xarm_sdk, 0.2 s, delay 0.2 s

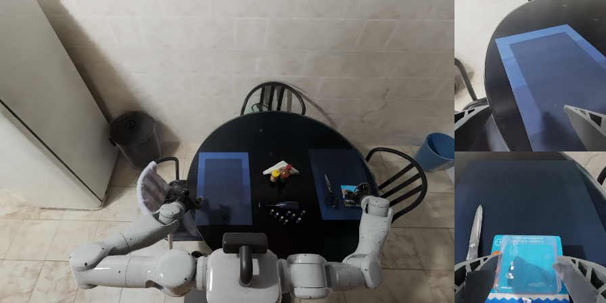R 476 -610 68, 71 -2 -70, -2 -100 1, 59. L 407 227 137, 72 -26 -64, -34 -94 0, 75. Camera -139 45 1331, 56 1 -83, 2 -100 0
right.set_servo_cartesian([475.8, -609.6, 68.4, 179.5, -45.3, -0.5])
right.set_gripper_position(632)
left.set_servo_cartesian([406.6, 227.0, 136.7, -179.8, -50.1, -19.9])
left.set_gripper_position(804)

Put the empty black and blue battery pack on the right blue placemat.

right.set_servo_cartesian([477.7, -634.1, 41.8, 179.7, -44.9, -3.0])
right.set_gripper_position(560)
left.set_servo_cartesian([406.5, 227.1, 136.6, -179.8, -50.1, -19.9])
left.set_gripper_position(805)
